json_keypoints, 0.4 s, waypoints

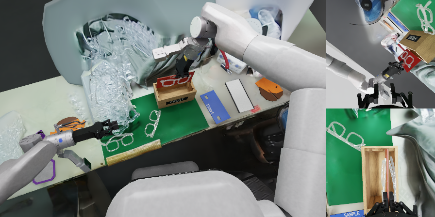R 526 -104 179, -3 30 -95, 99 13 1, 3. L 324 167 226, 19 -97 -13, 70 23 -68, 22. Camera 119 20 844, 37 -5 -93, -15 -99 0
{"right": {"points": [529.2, -139.8, 293.2, 514.3, -105.8, 178.5, 536.7, -102.9, 178.7]}, "left": {"points": [300.5, 283.7, 241.8, 338.3, 171.9, 211.7, 308.9, 162.2, 240.5]}}

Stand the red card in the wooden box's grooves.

{"right": {"points": [529.0, -140.3, 283.6, 514.9, -107.2, 168.7, 534.7, -104.7, 168.8]}, "left": {"points": [300.6, 283.9, 241.8, 338.4, 172.0, 211.9, 309.2, 162.4, 240.5]}}
